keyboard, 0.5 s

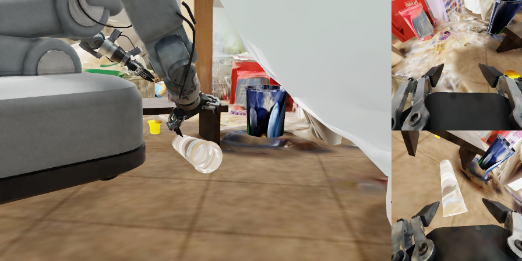R 11 235 1150, 21 67 72, 89 -44 15, 101. L -177 170 1828, 81 58 7, 4 7 -100, 81. Camera 339, 0 21 98, 100 -1 0

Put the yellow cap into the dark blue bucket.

L> a11 f59 s115 k2 e11 j3
